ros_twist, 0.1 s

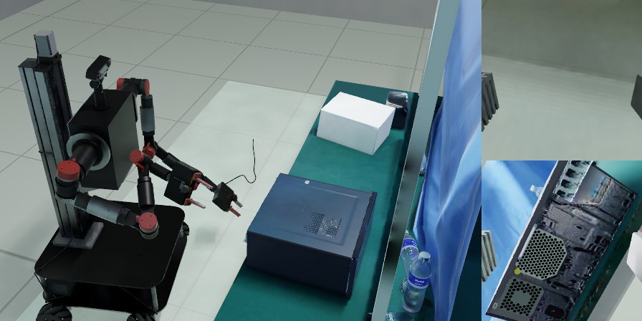R 516 -283 152, 88 -47 -7, -29 -41 -87, 70. L 542 382 -455, 72 -2 -69, -1 -100 1, 70. Base. Camera 855 -1760 1342, -12 82 -56, 99 14 0

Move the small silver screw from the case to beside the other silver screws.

right_twist: {linear: {x: 0.000, y: 0.000, z: 0.000}, angular: {x: 0.00, y: 0.00, z: 0.00}}
right_gripper: {position: 0.070}
left_twist: {linear: {x: 0.000, y: 0.000, z: 0.000}, angular: {x: 0.00, y: 0.00, z: 0.00}}
left_gripper: {position: 0.070}
cmd_vel: {linear: {x: 0.044, y: -0.006}, angular: {z: 0.10}}
